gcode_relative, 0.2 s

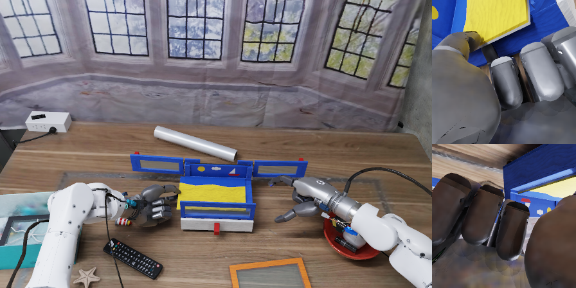R 581 -167 104, 12 59 -80, -98 -8 -21, 92, tips -64 -109 235, -61 -222 234, -17 -140 136, 2 -141 135, 18 -144 125. L 640 113 71, 32 -95 0, 1 0 -100, 5, tips -53 157 222, -54 170 222, -28 144 137, -6 148 132, 11 151 128. Camera -40 31 918, 72 -2 -69, 0 -100 3

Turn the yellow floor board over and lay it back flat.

T1 G91 G1 X0.0 Y0.0 Z0.0 A0.0 B0.0 C0.0 S94.0
T2 G91 G1 X0.4 Y8.2 Z0.0 A0.2 B0.0 C0.1 S0.0
